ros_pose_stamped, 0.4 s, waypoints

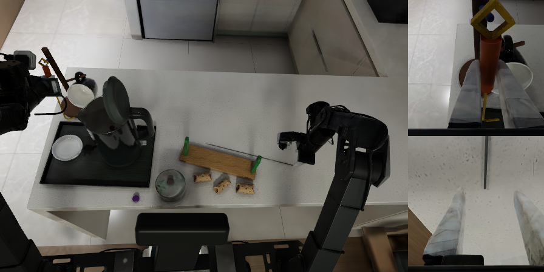R 362 -413 62, 0 0 -100, 97 -25 0, 48. L 531 398 241, 88 4 -47, 4 -100 0, 16. Camera -5 -3 871, 48 -9 -87, -2 -100 9
right_pose: {position: {x: 0.3621, y: -0.4131, z: 0.0623}, orientation: {x: 0.791, y: 0.612, z: -0.002, w: 0.000}}
right_gripper: {position: 0.0478}
left_pose: {position: {x: 0.5308, y: 0.3982, z: 0.2408}, orientation: {x: -0.857, y: -0.019, z: -0.515, w: 0.012}}
left_gripper: {position: 0.0158}

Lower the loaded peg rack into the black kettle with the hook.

right_pose: {position: {x: 0.3621, y: -0.4130, z: 0.0623}, orientation: {x: 0.791, y: 0.612, z: -0.002, w: 0.000}}
right_gripper: {position: 0.0485}
left_pose: {position: {x: 0.5473, y: 0.4019, z: 0.2285}, orientation: {x: -0.849, y: -0.021, z: -0.527, w: 0.008}}
left_gripper: {position: 0.0000}
